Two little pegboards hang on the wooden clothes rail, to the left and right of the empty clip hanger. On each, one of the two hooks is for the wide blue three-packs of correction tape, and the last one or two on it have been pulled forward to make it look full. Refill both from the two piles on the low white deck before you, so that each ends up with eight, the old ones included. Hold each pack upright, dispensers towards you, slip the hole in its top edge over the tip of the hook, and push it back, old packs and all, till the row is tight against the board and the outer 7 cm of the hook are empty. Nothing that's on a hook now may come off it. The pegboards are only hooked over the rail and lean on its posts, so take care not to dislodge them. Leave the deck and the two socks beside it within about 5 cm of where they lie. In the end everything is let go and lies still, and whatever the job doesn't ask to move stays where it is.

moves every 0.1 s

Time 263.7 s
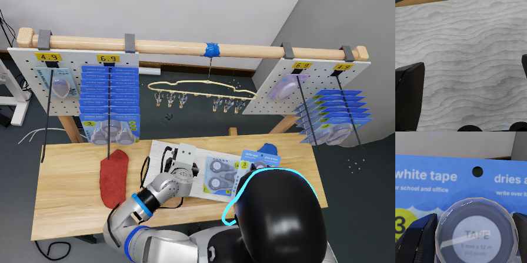C563 R587700318502535594600505496047e611676238 L528719324512576563598500482064e489682270

R528482493516500497490 L519489496497507501500
R526481494516499498490 L526491492495510501500
R525482492515498497490 L531490492496512503500
R530482489515498496490 L539487492495515503500
R522486493511499497490 L525495491495510503500
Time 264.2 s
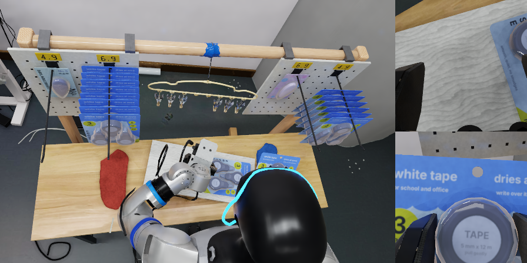C563 R596693315499515599600505500047e613670230 L540713324519578559595501468064e495681278

R522485491511499497490 L524497493496509504500
R525482489512499497490 L530497494497511505500
R531479486514499497490 L541495494497514505500
R524485490510500498490 L524500495497509505500
R525483489510500498490 L525503493496510505500
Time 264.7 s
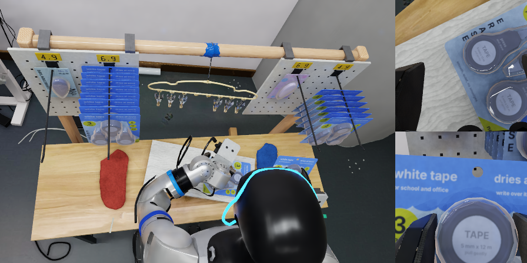C563 R605685312495495600600503505047e613667227 L554710323524581553588505453064e507679286

R527479488512500498490 L530503494497511506500
R533475485514501498490 L539502494498514507500
R535472486515501497490 L537505492498514507500
R536470486515501496490 L532507492498515507500
R536470487515501496490 L529508493499514507500
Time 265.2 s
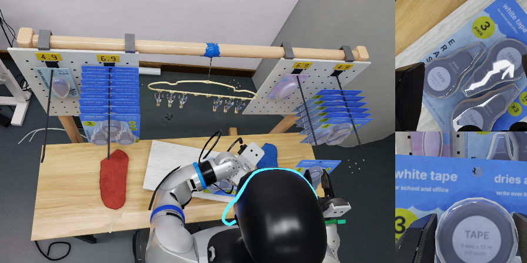C563 R616673308492473596600502509047e614666227 L571710321528584546576510436064e519673291

R536469488515501496490 L527510493500515507500e526487503
R536468489515501496490 L528511492500517506500
R530475491511502496490 L519509494500514505500
R527478494509503497490 L516510496500515504500
R525479496508502497490 L516512495499518504500
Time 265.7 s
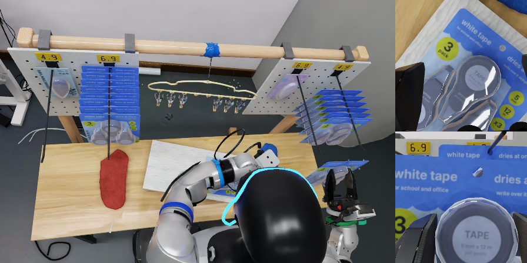C563 R625663306490456589599499511047e616666230 L580713318532586539560513421064e527668293

R522481499507502497490 L515513497499522503500
R519485501506502497490 L511515498498522502500
R513492504502502498490 L505516500497522500500
R510496505500503498490 L500515503496521499500
R507499504499503498490 L495514503495521497500
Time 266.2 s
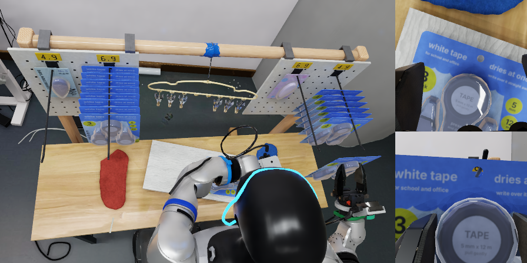C563 R629658308489448585599497511047e618667234 L586719316544588519528507404064e530662295

R507500503499503498490 L490514505495519497500
R505500501498502498490 L493509503497514498500
R506500500498502498490 L494506503498510498500
R505500499498502497490 L493505504499507498500
R505500498499502497490 L492505505499506498500
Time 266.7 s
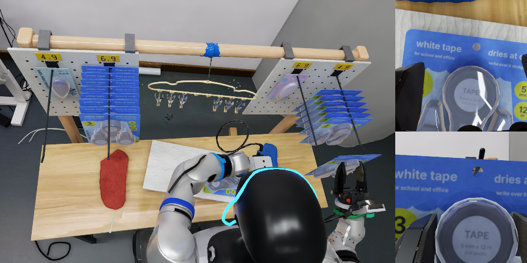C563 R630658309490448585599498511047e618667234 L583723316551586505509500400064e527662296

R505500498498502497490 L492505503499506498500
R506500498499502498490 L492505504499505498500
R505499498 L491505504499505498500
R504499499 L494503504499503498500
L495501505
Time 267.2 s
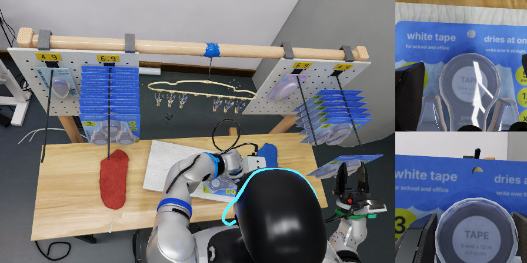C563 R631658309490449585599496509047e618667234 L581725315554584499501497400064e524663296

L498500505
L498500505
L498500505
L498500504
L499500503
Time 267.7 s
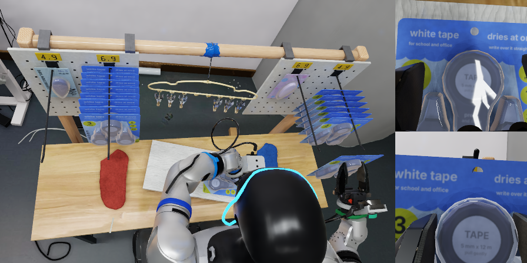C563 R631658309490449585599495509047e618667234 L580726316554584499502497400064e524664296

hold
L499499502
hold
hold
hold
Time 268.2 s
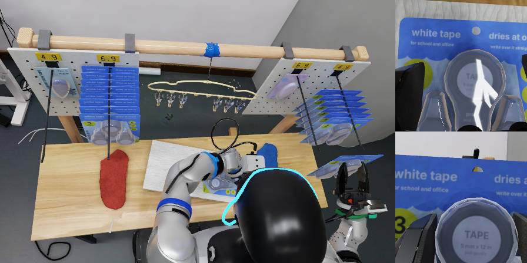C563 R631658309490449585599495509047e618666234 L580725316554584499502498400064e524664296

hold
R500496500 L499506500
R501492500 L499513500
R500489501 L498518501
R500487502 L499518499
R500490502 L500514500
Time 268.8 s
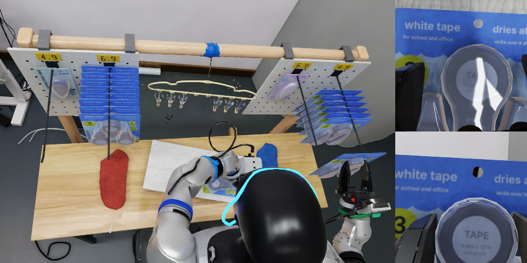C563 R631655309489450586599494509047e619664234 L580731317554584499503498400064e526666294

R500493502 L500510500
R500496503 L499506500500501500495
R500497503 L499504499500501500495
R500498504 L499503498500501500466
R499498505 L500503497500501501468
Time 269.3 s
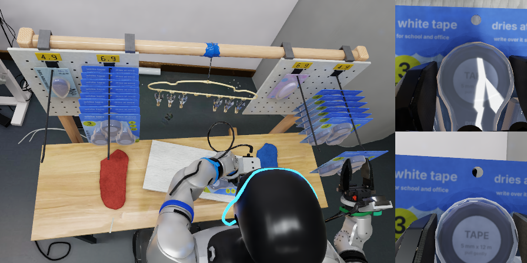C563 R631654310490450586600495509047e620664234 L579732317554584500502498400047e527667293

R499498505 L500502497500501501481
R499500505 L500502497500500501483
R499501506 L500499497500500500483
R499502507 L500496498500500500483
R499503506 L499492499499497500490
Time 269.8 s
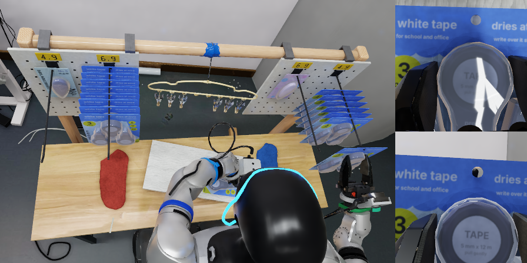C563 R631653313490449586600495509047e620664236 L579732316554584500501499400046e526667294

R499503505 L497488504500492500490
R500502504 L498488506499485499490
R500501502 L496491507499480499490
L496494508499478498490
L494496508498478498490
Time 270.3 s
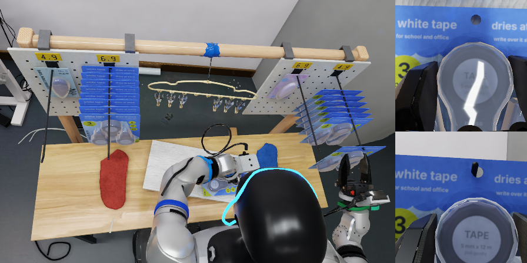C563 R631654314490449586600495509047e620665237 L576730319551585513525500403046e521667295

L493496509499477498490
L492495510499477498490
L493495508499478498490
L492495509499477498490
L492495509499477498490
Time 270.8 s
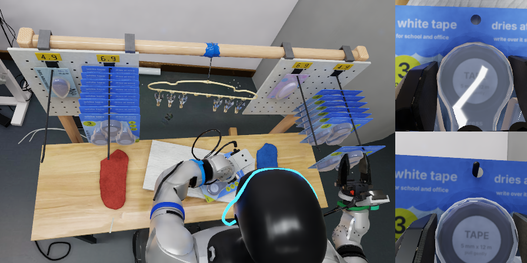C563 R631654314490449586600496509047e620665237 L571730322544585529555500417046e517671293

L490495510500477498490
L490495510500478498490
L490495509500478498490
L489494509500477498490
L489494508500477498490
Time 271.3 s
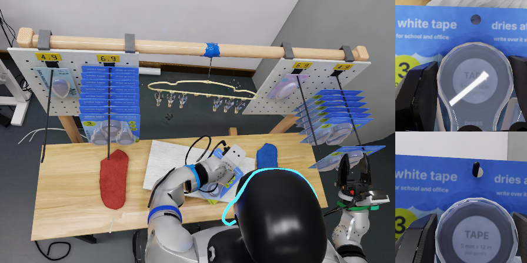C563 R631654314490449586600496509047e620665237 L565730325531585542580501440046e515675290

L490494508500477497490
L489494509500477497490
L491496507500479497490
L494498505500483497490
L495499504500486497490
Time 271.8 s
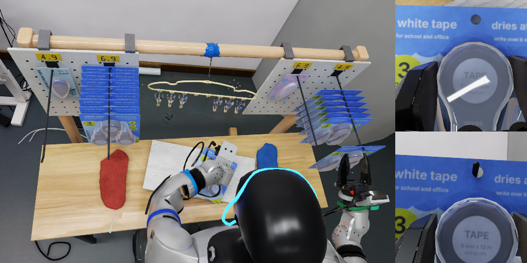C563 R631654314490449586600496509047e620665237 L559730328517585550594501466046e514679286

L497499503500491498490
L497500502500491498490
L497501501500490498490
L498501501500491498490
L500501502500495498490
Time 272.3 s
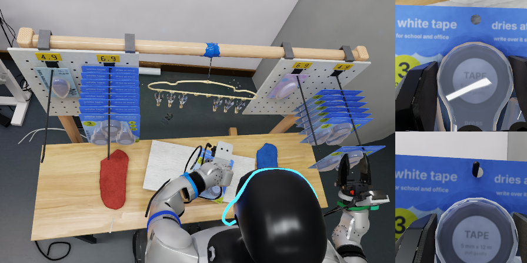C563 R631654314490449586600496509047e620665237 L557732328511585552598501478046e515680285

L501502502
L502502500
hold
hold
hold
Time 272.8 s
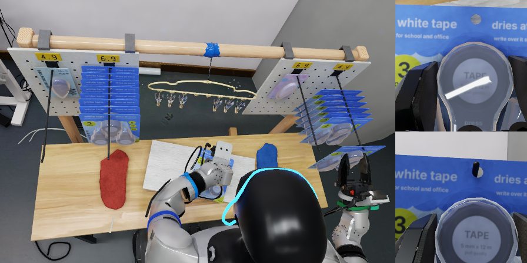C563 R631654314490449586600496509047e620665237 L557732329511585552598499480046e515680285

R499501504 L500500499500500500519
R499503508 L500500499500500500519
R498504516 L501497499500501500514
R499503522 L501495500501502500500
R499503529500500500490 L501487500501507500500
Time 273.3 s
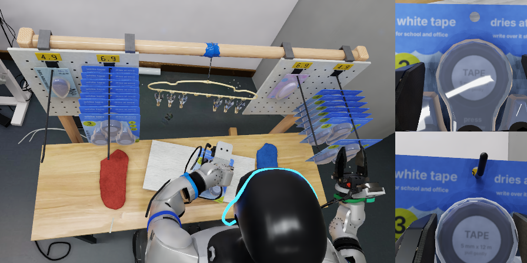C563 R630654318490448585600496509047e621667241 L557732328511585552598500479063e515681284

R499503532 L501480501500511499500
R499502534500500499490 L494476502501508499500
R498503534 L488476501501503497500
R499503526 L478478501503499496500
R500504516 L470480501504497496500
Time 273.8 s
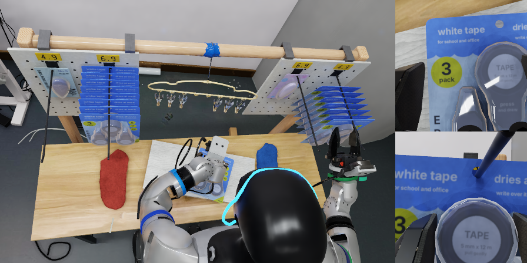C563 R628654333490446584600496509047e620672254 L549724329514583554596502472063e506679285

R500503509 L474484501504497496500
R499501505500500500519 L474488499504498496500
R499501503500500500519 L468494497504497496500
R499501502500500500514 L471495497503497496500
R500502497 L471494497504497496500
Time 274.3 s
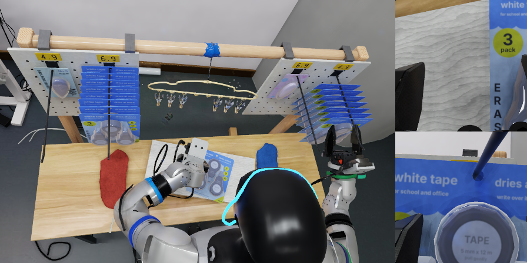C563 R628655334491446584600496509064e620672255 L536722327513581557597501477063e493679279

R500503492 L468495497505496497500
R500503490 L468496496505496498500
R494512488495500501500 L474498497505497497500
R488524487489501502500 L474503496504497498500
R488521490491501502500 L480502498503497499500
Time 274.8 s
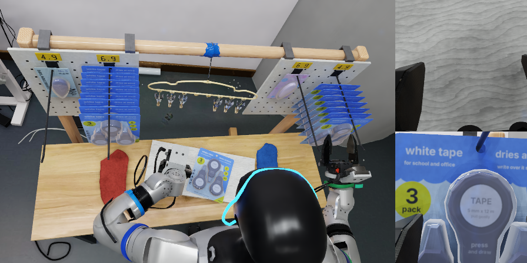C563 R627661329492454588600498507064e620671248 L522724323512579561598499481063e483677270

R485523492489501502500 L488501500503498499500
R485528490487502503500 L492501501503498499500
R484529489486502502500 L490503500
R482529491486502503500 L493501501
R480532492485502503500 L495500502
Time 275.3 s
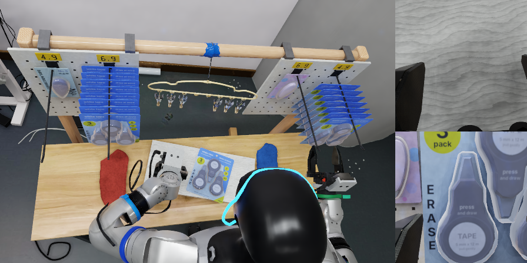C563 R621673324497471596600502503064e619669240 L520725322512577563598499483063e482677268

R481529493487501503500 L496500502
R480530495486501503500 L496500501
R478533496483502503500 L497499501
R479530497485501503500 L497499501
R477530499485501503500 L497499501
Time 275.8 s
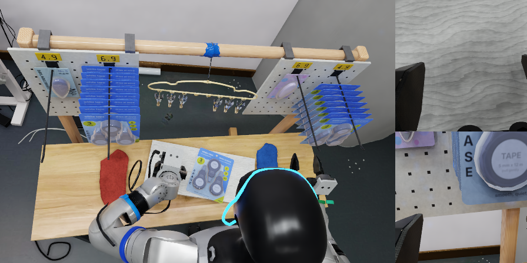C563 R614684323501490600600505500064e618669237 L519725322512577563599499483063e482677267

R476533501484502503500 L498499501
R477530501485501502500
R474530503484501502500
R472531505483502503500
R474528504485501503500
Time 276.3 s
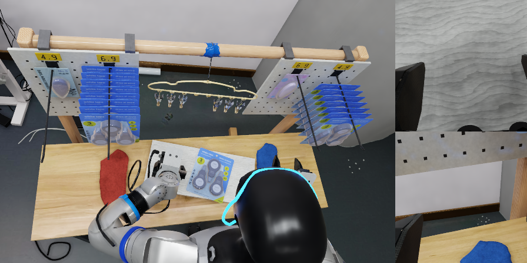C563 R605696324505512599600508494064e617671239 L519725323511577563599499484063e481677267

R472529504484501502500
R470530504483501502500
R472526504485501503500
R471527502483501503500
R468527503482501502500
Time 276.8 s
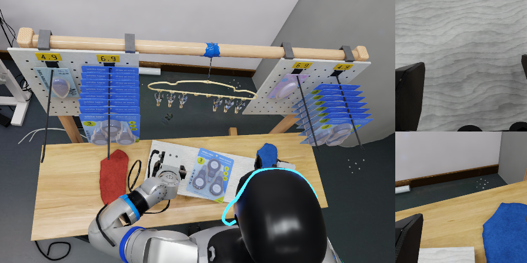C563 R594707328508535593599508489064e614678247 L519725323511577563599499484063e481677267

R469523502484500502500
R468523500483500502500
R465523500481501502500
R468519501484500502500
R467521498483500501500
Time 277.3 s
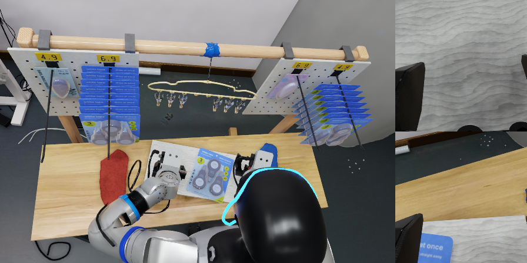C563 R581715330510555583598506484064e606684257 L519725323511577563599499484063e481677267

R465521498481500500500
R468516499485499501500
R471516497484499500500
R471515496485500500500e471506517
R468513499486500501500e469505519
